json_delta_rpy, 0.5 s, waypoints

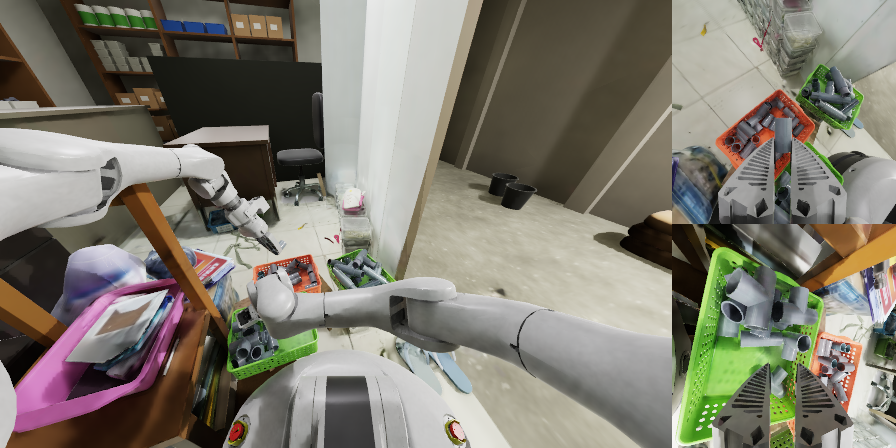R 448 236 113, 40 21 -89, 74 49 45, 45. L 628 262 257, 17 -35 -92, -44 -86 24, 28. Base. Camera 39 23 759, 84 0 -54, 0 -100 0

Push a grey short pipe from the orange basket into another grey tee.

{"right": {"position": {"x": -6.7, "y": -39.5, "z": 11.3}, "rotation": {"roll": -6.3, "pitch": 3.9, "yaw": 17.2}}, "left": {"position": {"x": -0.4, "y": 0.3, "z": -0.2}, "rotation": {"roll": -0.2, "pitch": 0.1, "yaw": 0.1}, "grip": 0.00}, "base": {"forward": 0.0, "left": -0.1, "turn_left": 0.0}}
